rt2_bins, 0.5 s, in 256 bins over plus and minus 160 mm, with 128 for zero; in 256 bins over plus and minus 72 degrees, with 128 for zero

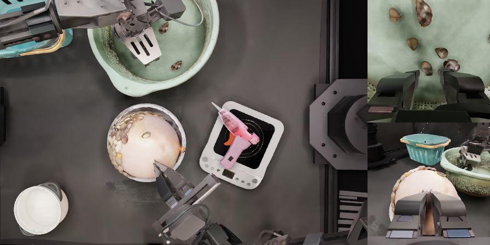R -82 -36 137, 72 66 -22, 68 -73 1, 2. L 183 32 24, -8 11 -99, -85 -53 1, 26. Camera 22 -132 689, -3 8 -100, 0 -100 -8

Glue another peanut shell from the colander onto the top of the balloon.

0 128 128 128 128 128 128 249 128 128 127 128 128 128 148
